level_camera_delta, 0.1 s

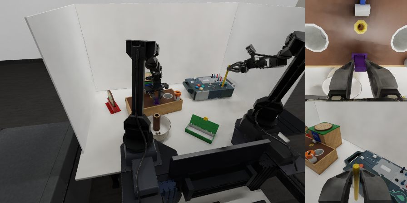R 476 377 867, -73 40 56, 61 0 79, 11. L 26 546 765, 1 100 0, 94 -1 35, 23. Camera 664, 0 59 81, 100 0 0

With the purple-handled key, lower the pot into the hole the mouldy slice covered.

R500500500500500500489 L501471507503500499477
